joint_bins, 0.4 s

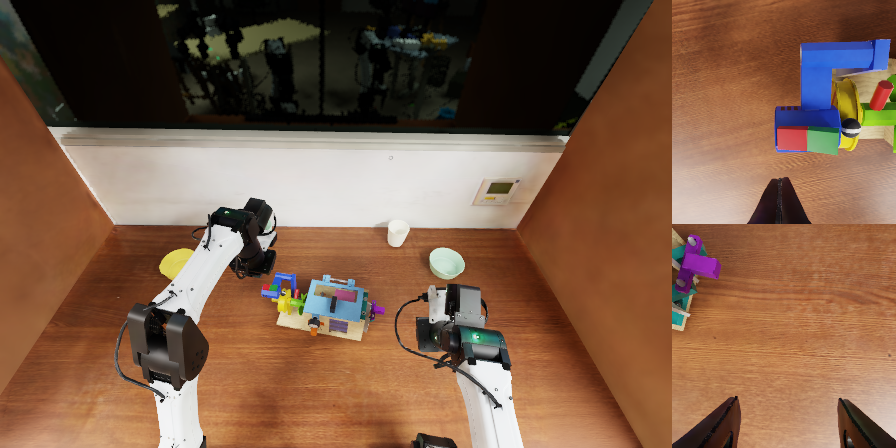R joints -9 58 55 -58 -5 -10, 249 -275 201, 49 1 -87, 3 -100 0, 43. L joints -16 115 116 -81 -1 -3, 409 147 196, 16 -3 -99, -20 -98 0, 0. Camera -57 -32 886, 69 -3 -73, -1 -100 3

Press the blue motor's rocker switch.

128 128 128 128 128 128 117 120 122 116 135 125 120 0
